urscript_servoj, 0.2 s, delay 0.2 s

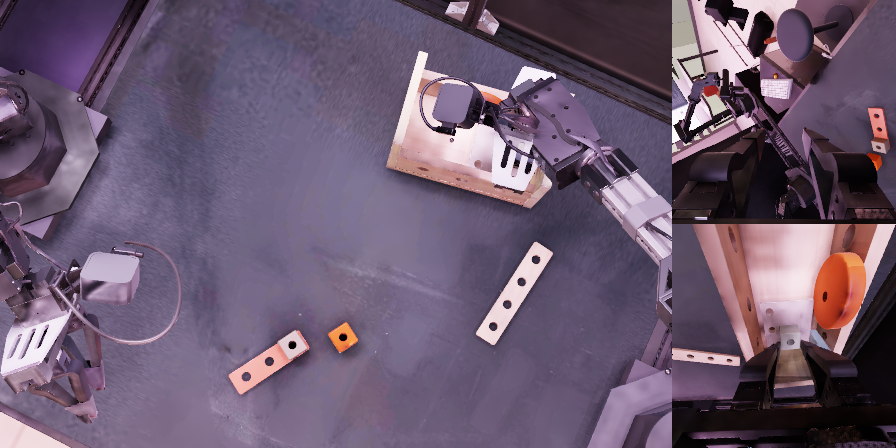R joints -36 23 5 -5 61 -43, 279 -132 56, 6 -4 -100, 99 15 6, 28. L joints -37 -30 39 8 29 -80, -216 172 272, -42 -67 -61, 60 29 -74, 35. Camera -109 -52 1212, 16 8 -98, 43 -91 0
servoj([-0.6357, 0.3989, 0.0940, -0.0877, 1.0586, -0.7577]) # right
rq_move(132) # right
servoj([-0.6429, -0.5240, 0.6878, 0.1431, 0.5067, -1.3998]) # left
rq_move(101) # left

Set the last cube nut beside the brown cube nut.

servoj([-0.6224, 0.3719, 0.0445, -0.0814, 1.1499, -0.7481]) # right
rq_move(181) # right
rq_move(102) # left
